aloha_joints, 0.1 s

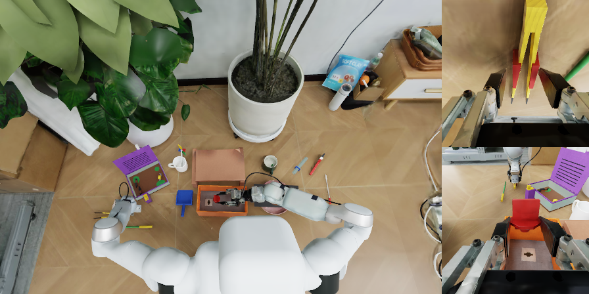R joints -26 46 -51 94 34 10 -29, 322 87 253, 2 93 -36, 100 -2 1, 37. L joints 21 -34 69 -46 12 18 33, 312 709 15, 0 53 -85, -100 1 0, 42. Camera 44 59 1506, 41 0 -91, -5 -100 -2
[0.369, -0.597, 1.206, -0.805, 0.204, 0.315, 0.577, 0.42, -0.454, 0.800, -0.882, 1.639, 0.586, 0.173, -0.500, 0.38]

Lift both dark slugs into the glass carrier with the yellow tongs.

[0.354, -0.559, 1.208, -0.871, 0.214, 0.338, 0.596, 0.43, -0.456, 0.799, -0.882, 1.639, 0.585, 0.173, -0.499, 0.00]
